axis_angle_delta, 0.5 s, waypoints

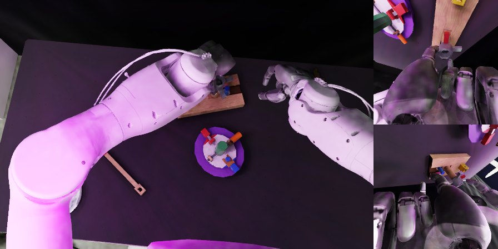R 592 -130 97, 1 35 -94, -95 31 10, 25, tips -46 -78 198, -43 -111 198, -24 -78 97, -4 -79 90, 16 -86 80. L 588 5 135, 1 1 -100, 95 -32 1, 47, tips -48 73 197, -47 129 197, -24 82 99, -5 83 92, 16 87 82. Camera 238 50 953, 26 3 -97, 11 -99 0

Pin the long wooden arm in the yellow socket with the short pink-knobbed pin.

right position: 0.0 0.0 0.0; rotation: 0.76 0.22 -0.61 0.1; gripper: 2.7; thumb: 0.0 0.0 0.0; index: 0.0 0.0 0.0
left position: 0.0 0.0 3.0; rotation: -0.18 -0.42 0.89 0.1; gripper: 4.9; thumb: 0.0 0.0 0.0; middle: 0.0 0.0 0.0; ring: 0.0 0.0 0.0
